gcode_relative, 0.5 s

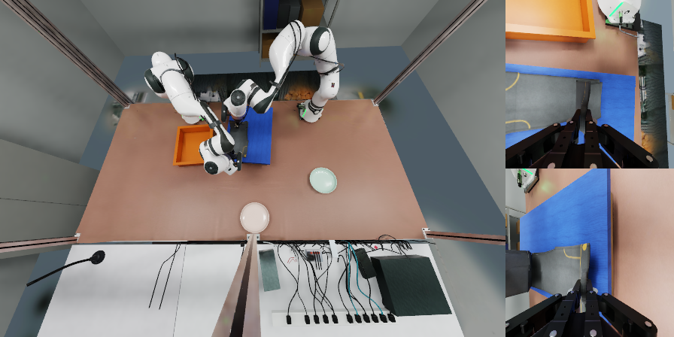R 437 -121 139, -55 19 -81, 82 -6 -57, 12. L 221 -95 238, -36 -14 -92, -93 7 36, 12. Camera 869 25 1051, -34 -2 -94, 0 100 -2

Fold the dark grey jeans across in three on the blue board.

T1 G91 G1 X0.0 Y-1.7 Z-0.5 A-0.3 B-0.3 C0.3 S0.0
T2 G91 G1 X13.5 Y-0.7 Z-27.9 A0.4 B1.7 C0.1 S0.0
